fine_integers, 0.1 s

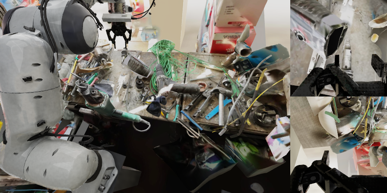R 349 -368 392, 49 0 -87, 3 100 1, 88. L 615 416 125, -45 1 -89, -32 93 18, 58. Camera 61 -8 700, 41 27 -87, 31 -94 -15
34863,-36752,39239,392,26349,91,8780,61472,41552,12509,5002,-26351,-1342,5792

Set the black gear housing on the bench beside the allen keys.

34863,-36751,39239,392,26349,91,8780,59886,39993,14762,6744,-27186,-691,8780
